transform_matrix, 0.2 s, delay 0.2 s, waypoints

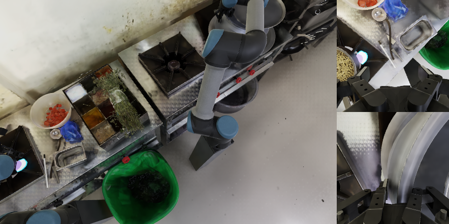R 615 -844 239, -1 0 -100, -26 -97 0, 14. L 326 470 320, 1 -2 -100, -66 -75 1, 85. Camera -156 -51 1214, 34 -18 -92, -47 -88 0
right matrix: 0.965 -0.262 -0.005 0.615 -0.262 -0.965 0.002 -0.844 -0.006 0.000 -1.000 0.239; gripper: 0.014
left matrix: 0.749 -0.663 0.011 0.326 -0.663 -0.749 -0.021 0.470 0.022 0.008 -1.000 0.320; gripper: 0.085

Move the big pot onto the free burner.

right matrix: 0.941 -0.337 0.004 0.677 -0.337 -0.941 -0.001 -0.706 0.004 0.000 -1.000 0.259; gripper: 0.000
